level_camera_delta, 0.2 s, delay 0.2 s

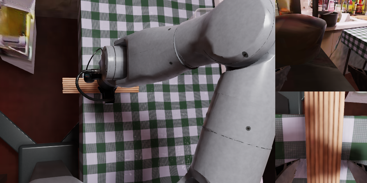R 162 840 161, 0 100 -1, -6 1 100, 64. L -389 679 68, 31 30 90, 95 -3 -32, 83. Camera 857, 31 94 16, 95 -31 0

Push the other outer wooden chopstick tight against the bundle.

R502476500500500500518
